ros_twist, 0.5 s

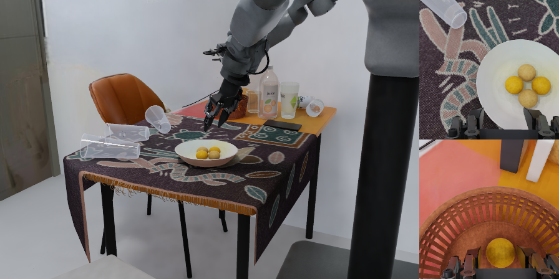R 655 -492 19, 28 -40 -87, -82 -58 0, 48. L 451 168 136, 43 -17 -89, -37 -93 0, 54. Camera -13 1267 493, 38 -87 -31, -92 -40 0

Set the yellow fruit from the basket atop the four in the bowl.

right_twist: {linear: {x: -0.024, y: 0.038, z: 0.151}, angular: {x: 0.00, y: 0.01, z: 0.00}}
right_gripper: {position: 0.031}
left_twist: {linear: {x: -0.027, y: 0.242, z: 0.000}, angular: {x: -0.02, y: -0.11, z: 0.11}}
left_gripper: {position: 0.055}
